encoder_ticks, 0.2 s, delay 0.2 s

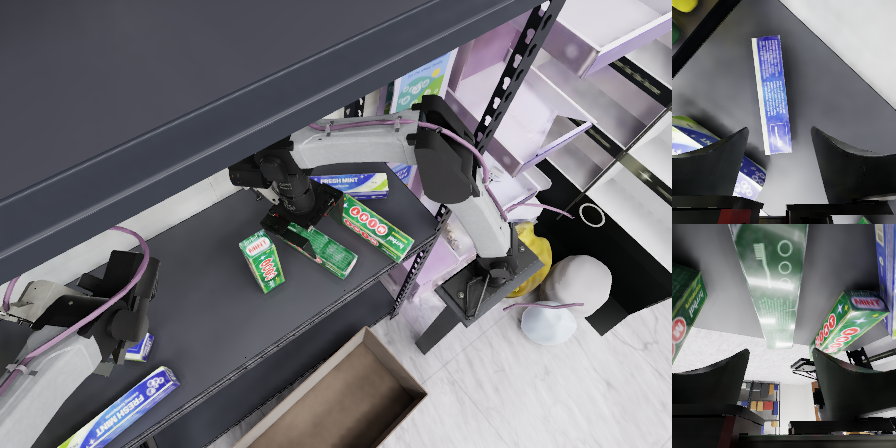R joints 43 124 105 -80 -3 22, 242 -146 76, -14 -5 -99, 34 -94 0, 86. L joints -42 95 66 -53 -48 -81, 302 268 98, 57 49 -66, 67 -74 2, 84. Camera -60 40 795, 38 -27 -88, -58 -81 0
2533,3458,3247,1140,2008,2302,86,1573,3129,2803,1448,1503,1132,84

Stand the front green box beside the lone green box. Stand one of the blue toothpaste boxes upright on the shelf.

2533,3457,3247,1140,2008,2303,87,1602,3157,2794,1446,1473,1099,86
